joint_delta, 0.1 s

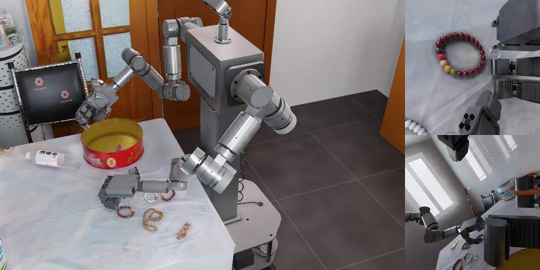R joints -86 107 -120 133 154 87 104, 491 -169 270, 26 94 23, -42 -11 90, 96, tips -59 -41 149, -89 -149 147, -66 -170 144, -5 -90 64. L joints -142 -77 -140 -72 -122 -62 38, 492 119 13, -17 -19 -97, 98 -16 -14, 1, tips -58 99 108, -54 105 105, -29 126 115, -11 105 32. Torso joints 14. Base. Camera 753 1520 1271, -33 -76 -56, -92 40 0

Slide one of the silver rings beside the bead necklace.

R500500500500500500500504t500499500i500501500m500501500r500500500 L526452465507389430578501t500500500i500500500m500500500r500500500 B500500500
